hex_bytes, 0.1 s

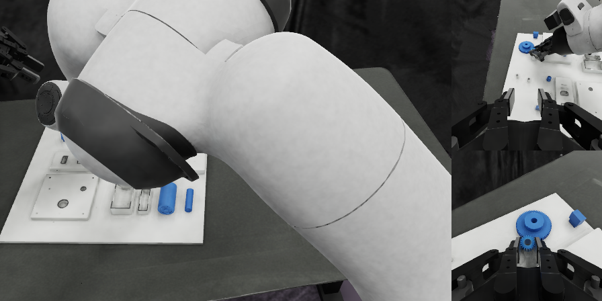R -162 674 718, 36 70 61, 86 0 -51, 20. L -397 531 724, 71 70 7, 10 0 -100, 33. Camera 707, 0 73 68, 100 -1 0

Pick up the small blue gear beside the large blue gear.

800800800800800800FFF8008008008008008009C0
